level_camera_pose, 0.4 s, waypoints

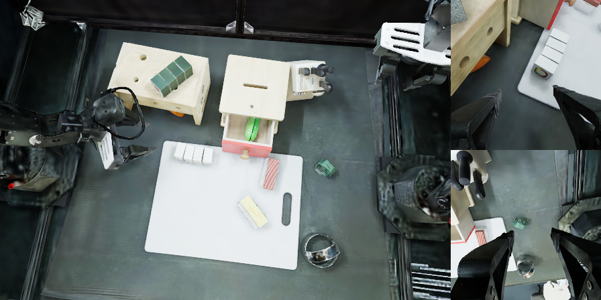R 308 479 253, 1 100 -1, 97 -1 -24, 41. L -179 644 198, 75 64 15, 31 -14 -94, 60. Camera 728, 0 97 25, 100 0 0
R577620313501600499597499476041 L455661299575564515531486406060

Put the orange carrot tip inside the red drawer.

R577620313501600499597499476042 L455666306574553542562470428061
